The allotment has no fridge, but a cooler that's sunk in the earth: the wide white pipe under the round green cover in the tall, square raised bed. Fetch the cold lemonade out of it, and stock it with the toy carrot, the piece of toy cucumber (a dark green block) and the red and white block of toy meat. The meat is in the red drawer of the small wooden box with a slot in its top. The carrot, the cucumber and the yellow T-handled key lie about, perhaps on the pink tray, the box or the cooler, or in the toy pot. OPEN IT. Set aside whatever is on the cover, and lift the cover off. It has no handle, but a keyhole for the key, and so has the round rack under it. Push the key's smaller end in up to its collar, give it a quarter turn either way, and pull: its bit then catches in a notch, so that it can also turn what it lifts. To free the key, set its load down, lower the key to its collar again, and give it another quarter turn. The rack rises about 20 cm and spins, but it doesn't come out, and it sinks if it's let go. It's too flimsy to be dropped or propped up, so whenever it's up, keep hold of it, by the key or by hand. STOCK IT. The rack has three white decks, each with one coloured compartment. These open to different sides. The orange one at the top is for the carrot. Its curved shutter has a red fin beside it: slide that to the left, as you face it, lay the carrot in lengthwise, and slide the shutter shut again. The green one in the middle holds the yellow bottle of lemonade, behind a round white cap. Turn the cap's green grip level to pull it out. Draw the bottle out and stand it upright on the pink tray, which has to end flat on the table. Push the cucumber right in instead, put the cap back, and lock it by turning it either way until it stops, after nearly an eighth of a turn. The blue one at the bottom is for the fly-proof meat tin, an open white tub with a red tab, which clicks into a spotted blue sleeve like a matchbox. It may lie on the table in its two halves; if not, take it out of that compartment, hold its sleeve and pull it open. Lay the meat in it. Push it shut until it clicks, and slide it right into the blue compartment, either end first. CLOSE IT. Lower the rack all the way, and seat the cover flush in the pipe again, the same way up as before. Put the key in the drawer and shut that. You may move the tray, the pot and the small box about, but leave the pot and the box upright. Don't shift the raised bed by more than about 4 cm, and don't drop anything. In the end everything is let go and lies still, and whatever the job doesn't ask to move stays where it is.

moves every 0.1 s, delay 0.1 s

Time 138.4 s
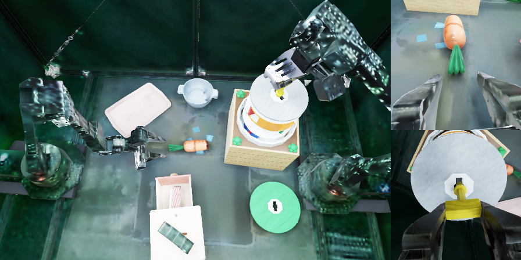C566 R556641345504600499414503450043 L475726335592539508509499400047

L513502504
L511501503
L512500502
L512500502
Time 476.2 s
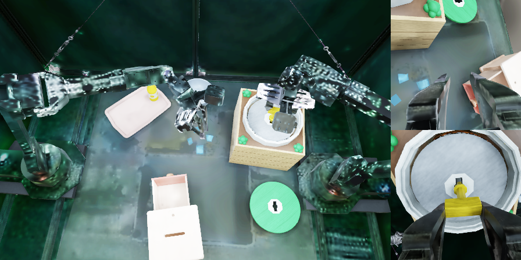C566 R561678346501600497403502526043 L506681329544578456479461410027

R501505499 L489501500512489512500
R501503499 L490500500512488511500
R501502499 L492498501513486509500
R501502499 L493498501513485508500
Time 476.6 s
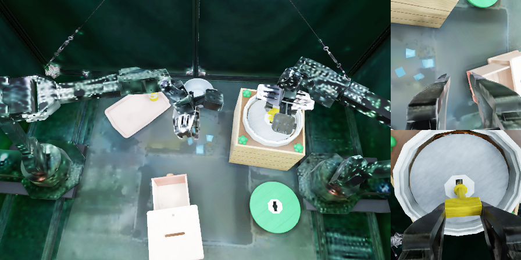C566 R561678346501600497403502526043 L502681329537589475499473404027

R502503499500510499490 L495496501513484506500
R501502499500520499490 L496494501513483504500
R501501500500533499490 L498492500513483502500
R500501500499541500490 L499490500513483501500
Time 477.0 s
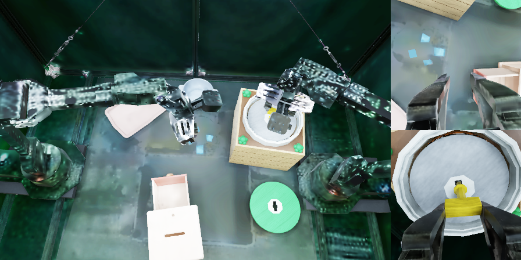C566 R561679346501600497409502542043 L500679330535594494519486403027

R501501500499544500490 L501487499513483499500
R501501500499545499490 L501486498513483498500
R500501500499546499490 L503482496513483495500
R500501500499546499490 L504479495513483494500
